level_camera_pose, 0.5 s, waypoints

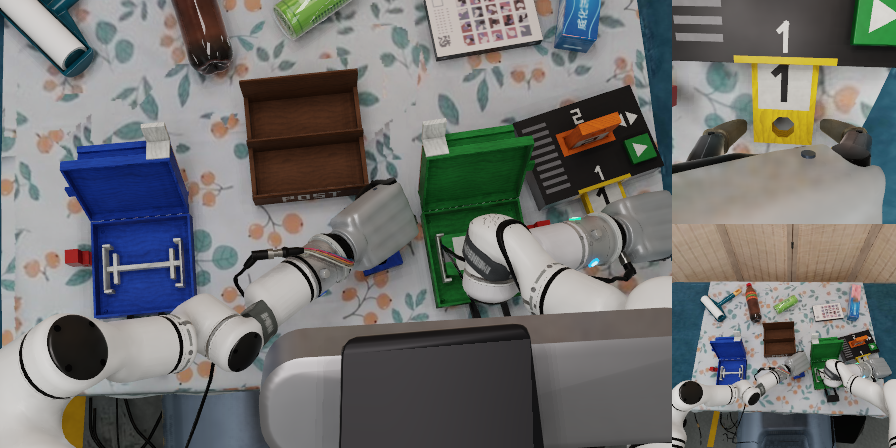R 376 1074 206, -10 98 14, 93 5 35, 66, tips -8 61 130, -8 146 137, -14 92 79, -32 91 75, -51 96 71. L 48 1089 201, -12 98 16, 87 2 49, 55, tips -4 60 136, -3 135 144, 8 87 85, 26 89 81, 44 95 78. Camera 1102, 0 98 19, 100 0 0
R594769301490598514593505535066t500500500i500500500m500500500r500500500l500500500 L512772300488598516587502549055t500500500i500500500m500500500r500500500l500500500

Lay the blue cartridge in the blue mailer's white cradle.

R595770298491598518594503534074t500501500i500499500 L512772300488598516587502549009
